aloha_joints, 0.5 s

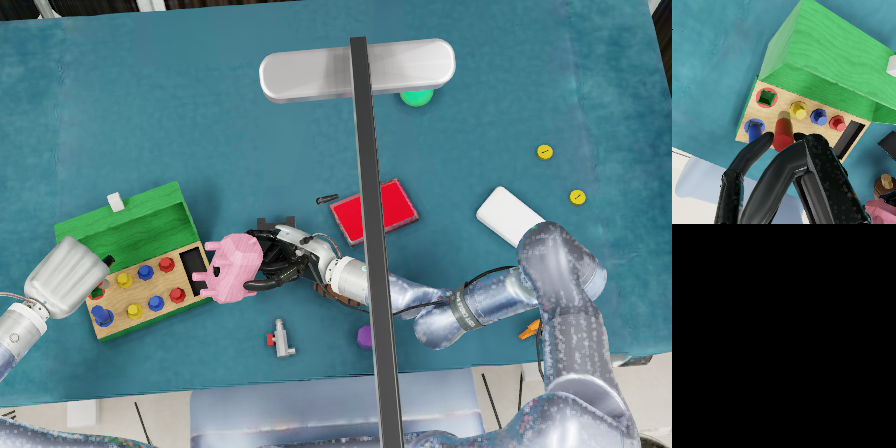R joints 64 -106 8 -77 -66 42 69, 328 134 141, -25 92 32, 87 35 -34, 60, tips -12 87 129, -24 136 147, -25 78 85, -39 80 71, -56 81 63. L joints -23 -66 6 -71 109 73 15, 348 370 108, 6 -22 -97, 64 -74 20, 18, tips 29 95 117, 54 115 139, 40 78 77, 54 79 64, 69 81 54. Camera -60 29 1331, 35 -3 -94, -9 -100 0
[-0.408, -1.144, 0.096, -1.232, 1.904, 1.283, 0.257, 0.18, 0.029, 0.095, 0.117, 0.054, 0.115, 0.139, 0.040, 0.078, 0.077, 0.054, 0.079, 0.064, 0.069, 0.081, 0.054, 1.120, -1.848, 0.146, -1.346, -1.160, 0.734, 1.197, 0.58, -0.012, 0.087, 0.129, -0.024, 0.136, 0.147, -0.025, 0.078, 0.085, -0.039, 0.080, 0.071, -0.056, 0.081, 0.063]

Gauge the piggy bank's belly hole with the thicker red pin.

[-0.266, -1.153, 0.066, -1.416, 1.940, 1.522, 0.249, 0.00, 0.029, 0.095, 0.117, 0.054, 0.115, 0.139, 0.040, 0.078, 0.077, 0.054, 0.079, 0.064, 0.069, 0.081, 0.054, 1.120, -1.848, 0.146, -1.346, -1.160, 0.734, 1.197, 0.14, -0.012, 0.086, 0.129, -0.024, 0.135, 0.147, -0.024, 0.078, 0.085, -0.039, 0.080, 0.071, -0.056, 0.081, 0.063]
